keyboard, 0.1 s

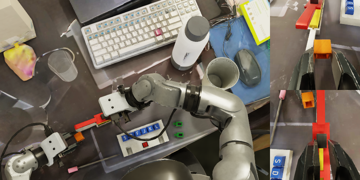R -76 915 121, -66 69 -30, -40 2 92, 14. L -161 942 58, 74 50 45, 52 -1 -85, 22. Camera 984, 0 98 20, 100 0 0

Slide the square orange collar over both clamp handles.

R> d6 f5 w1 i1 q1 l2 x14 L> f5 x12
